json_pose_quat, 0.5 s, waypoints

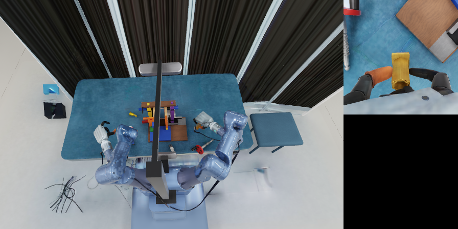R 366 -232 118, -1 21 -98, 73 67 14, 23, tips 3 102 110, -8 123 134, -13 79 74, -29 85 66, -47 88 59. L 352 346 189, 69 -53 -50, 70 68 24, 50, tips 0 95 121, 14 141 136, 23 76 91, 36 82 75, 55 87 71. Camera -157 -29 1265, 47 -2 -88, -5 -100 -1
{"right": {"position": [0.366, -0.232, 0.118], "rotation": [0.045, -0.395, -0.913, -0.096], "gripper": 0.023, "thumb": [0.003, 0.102, 0.110], "index": [-0.008, 0.123, 0.134], "middle": [-0.013, 0.079, 0.074], "ring": [-0.029, 0.085, 0.066], "little": [-0.047, 0.088, 0.059]}, "left": {"position": [0.352, 0.346, 0.189], "rotation": [0.492, 0.389, 0.772, -0.096], "gripper": 0.050, "thumb": [0.000, 0.095, 0.121], "index": [0.014, 0.141, 0.136], "middle": [0.023, 0.076, 0.091], "ring": [0.036, 0.082, 0.075], "little": [0.055, 0.087, 0.071]}}

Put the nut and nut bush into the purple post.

{"right": {"position": [0.410, -0.195, 0.160], "rotation": [0.230, -0.493, -0.797, -0.264], "gripper": 0.000}, "left": {"rotation": [0.493, 0.390, 0.772, -0.096], "gripper": 0.057, "thumb": [-0.001, 0.096, 0.121], "ring": [0.036, 0.082, 0.076]}}
